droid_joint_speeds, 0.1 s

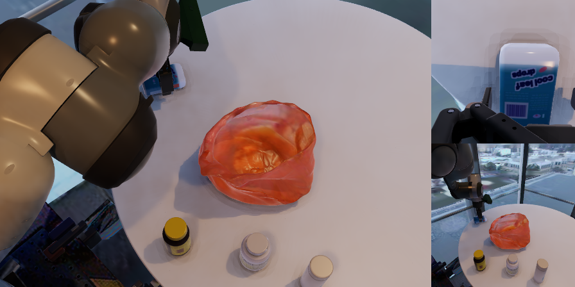R joints -20 43 42 -109 -41 135 -104, 576 215 25, -2 0 -100, -49 -87 1, 89. Camera 160 -379 995, 34 34 -87, 71 -71 0

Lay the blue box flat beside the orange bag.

[0.02, 0.00, -0.01, 0.01, 0.02, -0.02, 0.01, 0.00]
